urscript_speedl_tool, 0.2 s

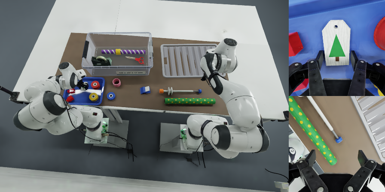R 453 923 559, -1 100 0, 52 1 86, 88. L -519 1159 567, 1 100 0, 98 -1 -20, 57. Camera 1171, 1 92 39, 100 -1 0

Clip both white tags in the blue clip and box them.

speedl(in_tool([0.000, 0.000, 0.000, 0.00, 0.00, 0.00]), a=5) # right
rq_move(0) # right
speedl(in_tool([0.002, -0.001, -0.012, 0.00, 0.00, 0.00]), a=5) # left
rq_move(206) # left
